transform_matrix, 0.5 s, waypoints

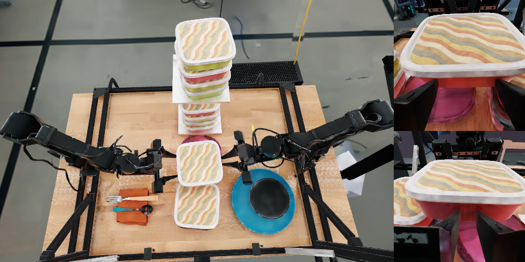R -51 -87 183, -6 93 -36, 100 6 0, 17. L -60 80 171, 7 -93 -36, -100 -6 -3, 65. Camera -256 16 968, 38 -2 -92, -4 -100 0
right matrix: -0.023 0.998 -0.059 -0.051 0.363 0.063 0.930 -0.087 0.932 0.000 -0.363 0.183; gripper: 0.017
left matrix: -0.011 -0.998 0.066 -0.060 -0.361 -0.057 -0.931 0.080 0.933 -0.034 -0.359 0.171; gripper: 0.065

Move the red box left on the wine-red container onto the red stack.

right matrix: -0.009 0.999 -0.031 -0.079 0.340 0.032 0.940 -0.083 0.940 -0.002 -0.340 0.184
left matrix: -0.016 -0.999 0.036 -0.084 -0.340 -0.029 -0.940 0.081 0.940 -0.028 -0.339 0.177; gripper: 0.066
